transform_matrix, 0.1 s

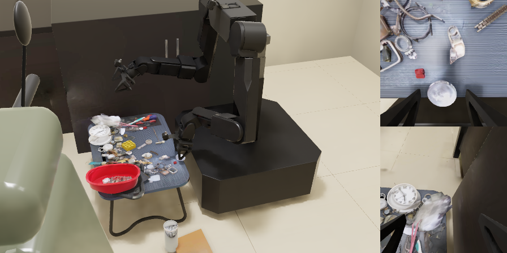R 596 -269 225, 81 -8 -58, 0 -99 14, 99. L 375 110 27, 28 0 -96, -1 -100 0, 62. Base. Camera 760 1597 1227, -23 -79 -56, -96 28 0
right matrix: 0.585 -0.003 0.811 0.596 0.111 -0.990 -0.083 -0.269 0.803 0.139 -0.579 0.225; gripper: 0.099
left matrix: 0.959 -0.015 0.283 0.375 -0.014 -1.000 -0.003 0.110 0.283 -0.001 -0.959 0.027; gripper: 0.062
base: 0.000 0.000 0.000

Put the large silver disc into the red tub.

right matrix: 0.584 -0.003 0.812 0.596 0.110 -0.990 -0.084 -0.269 0.804 0.138 -0.578 0.225
left matrix: 0.961 -0.012 0.276 0.373 -0.012 -1.000 -0.004 0.110 0.276 0.001 -0.961 0.025; gripper: 0.064
